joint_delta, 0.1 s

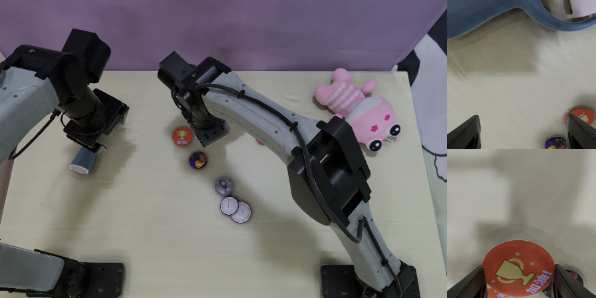R joints 46 138 119 -67 -1 104, 332 42 45, 4 6 -100, -84 -54 -6, 49. L joints -14 98 77 -70 0 -75, 296 238 122, -1 -1 -100, 88 -48 -1, 64. Camera 63 -12 744, 30 1 -95, 1 -100 -1

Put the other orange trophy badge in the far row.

R495536506496500514495 L500500500500500500501
